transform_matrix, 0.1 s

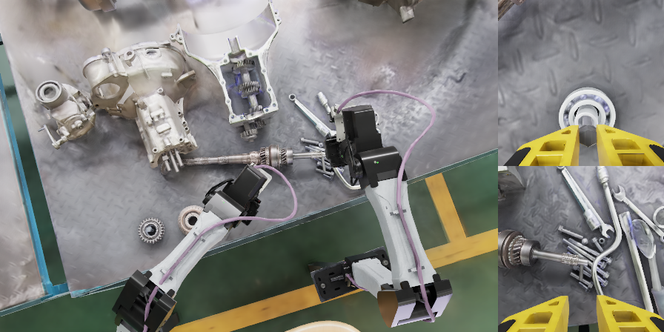R 307 -347 210, 41 -5 -91, -12 -99 0, 19. L 274 -103 59, 16 -23 -96, -83 -56 0, 11. Camera 130 -64 1187, 20 -7 -98, -33 -94 0
right matrix: 0.903 -0.117 0.413 0.307 -0.107 -0.993 -0.047 -0.347 0.416 -0.002 -0.909 0.210; gripper: 0.019
left matrix: 0.541 -0.826 0.157 0.274 -0.793 -0.564 -0.231 -0.103 0.279 0.001 -0.960 0.059; gripper: 0.011

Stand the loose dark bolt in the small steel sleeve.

right matrix: 0.902 -0.118 0.414 0.307 -0.108 -0.993 -0.048 -0.348 0.417 -0.001 -0.909 0.210; gripper: 0.018
left matrix: 0.544 -0.826 0.150 0.275 -0.794 -0.564 -0.228 -0.103 0.273 0.005 -0.962 0.054; gripper: 0.000
